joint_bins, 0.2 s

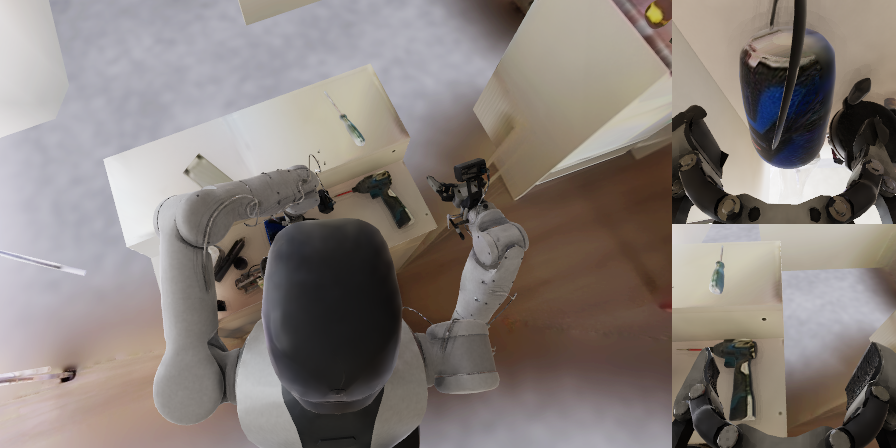R joints -87 -76 121 -128 -48 -25 61, 454 -344 270, 93 25 -27, 26 -97 -2, 120. L joints 154 89 -129 -81 -22 -15 -58, 396 105 75, -7 23 -97, -97 -24 2, 120. Camera 43 -19 1200, 29 -2 -96, -8 -100 -1

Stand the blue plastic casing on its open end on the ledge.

128 128 128 128 128 128 128 255 131 129 129 130 130 128 130 255
